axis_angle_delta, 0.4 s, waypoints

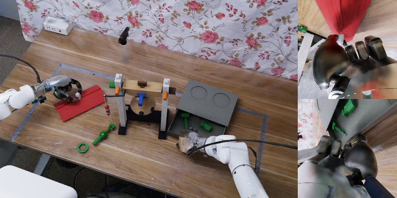R 553 -240 25, 48 -13 -86, -7 -99 11, 38, tips 0 -148 240, 0 -198 242, 9 -149 145, 31 -152 138, 49 -153 126. L 597 307 63, 7 -63 -77, 99 12 -1, 18, tips -30 157 223, -30 186 222, -17 159 128, 3 162 122, 21 171 111. Camera -113 -283 1311, 53 19 -83, 33 -94 0

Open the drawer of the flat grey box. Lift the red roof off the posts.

right position: 0.1 0.0 0.0; rotation: 0.67 -0.15 0.73 0.6; gripper: 3.1; thumb: 0.0 0.0 0.0
left position: 0.5 -0.2 -0.1; rotation: -0.57 -0.82 0.02 0.8; gripper: 1.0
